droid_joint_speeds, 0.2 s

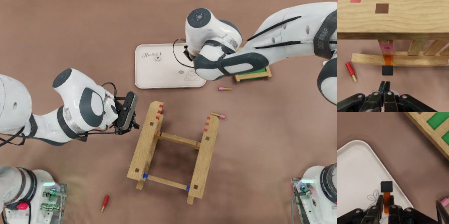R joints 36 32 6 -107 -19 140 92, 485 -105 61, 11 -9 -99, -55 -83 1, 10. L joints -61 -1 2 -155 -77 160 119, 212 150 96, -13 -45 -88, -96 28 0, 0. Camera -82 7 1034, 35 2 -94, -1 -100 -2

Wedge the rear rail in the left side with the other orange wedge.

[0.13, -0.13, -0.04, -0.22, 0.07, -0.02, 0.71, 1.00, 0.00, 0.00, 0.00, 0.00, 0.00, 0.00, 0.00, 1.00]
